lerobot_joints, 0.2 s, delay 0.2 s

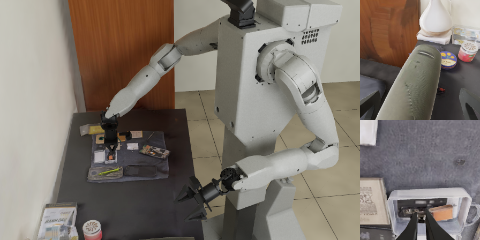R joints -29 -56 58 74 62 47 45, 518 -443 40, 0 -1 -100, 30 95 -1, 9. L joints -32 4 3 -126 4 26 1, 439 246 245, 92 -1 -38, -2 -100 -1, 89. Torso joints -167. Base. Camera 847 1132 1306, -34 -75 -56, -91 41 0
{"right_j1.pos": -29.2, "right_j2.pos": -55.9, "right_j3.pos": 58.2, "right_j4.pos": 74.5, "right_j5.pos": 62.3, "right_j6.pos": 46.8, "right_j7.pos": 45.0, "right_grip.pos": 10, "left_j1.pos": -31.9, "left_j2.pos": 4.0, "left_j3.pos": 2.8, "left_j4.pos": -125.6, "left_j5.pos": 3.5, "left_j6.pos": 26.1, "left_j7.pos": 1.1, "left_grip.pos": 99, "t1.pos": -167.3, "forward.pos": 0.0, "left.pos": 0.0, "turn_left.pos": 0.0}

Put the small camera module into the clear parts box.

{"right_j1.pos": -29.6, "right_j2.pos": -56.1, "right_j3.pos": 60.0, "right_j4.pos": 73.2, "right_j5.pos": 61.7, "right_j6.pos": 44.8, "right_j7.pos": 44.2, "right_grip.pos": 4, "left_j1.pos": -31.9, "left_j2.pos": 4.0, "left_j3.pos": 2.8, "left_j4.pos": -125.6, "left_j5.pos": 3.5, "left_j6.pos": 26.1, "left_j7.pos": 1.1, "left_grip.pos": 99, "t1.pos": -167.3, "forward.pos": 0.0, "left.pos": 0.0, "turn_left.pos": 0.0}
